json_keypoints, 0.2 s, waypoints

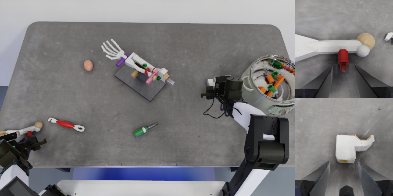R 480 -315 29, 70 10 -71, 12 -99 -1, 39. L 231 469 36, 66 24 -71, 33 -94 -1, 30. Camera -1 4 928, 43 -2 -90, 0 -100 2
{"right": {"points": [396.3, -326.7, 114.5, 476.1, -286.2, 29.4, 483.3, -344.4, 28.6]}, "left": {"points": [151.8, 440.1, 122.0, 239.0, 445.1, 35.9, 222.3, 492.7, 36.6]}}

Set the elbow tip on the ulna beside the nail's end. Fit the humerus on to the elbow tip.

{"right": {"points": [405.0, -326.5, 110.1, 486.2, -286.8, 25.8, 492.9, -345.5, 25.3]}, "left": {"points": [158.4, 442.3, 115.8, 246.3, 449.2, 30.5, 229.0, 496.6, 31.5]}}
